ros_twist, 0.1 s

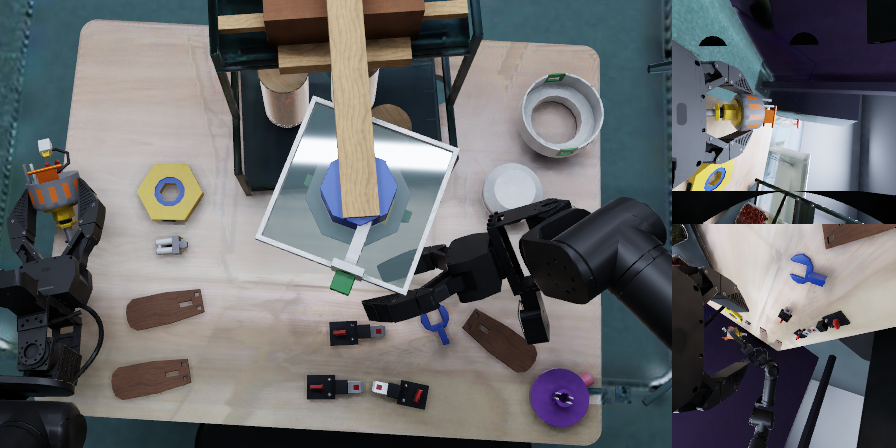R 298 20 118, -23 89 -39, -58 20 79, 97. L 425 460 64, 94 19 -27, 23 -97 12, 72. Camera 167 53 1206, 20 1 -98, 6 -100 0

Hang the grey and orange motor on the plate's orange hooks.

right_twist: {linear: {x: 0.000, y: 0.000, z: 0.000}, angular: {x: 0.00, y: 0.00, z: 0.00}}
right_gripper: {position: 0.097}
left_twist: {linear: {x: -0.028, y: -0.108, z: 0.020}, angular: {x: 0.38, y: -0.10, z: -0.51}}
left_gripper: {position: 0.058}
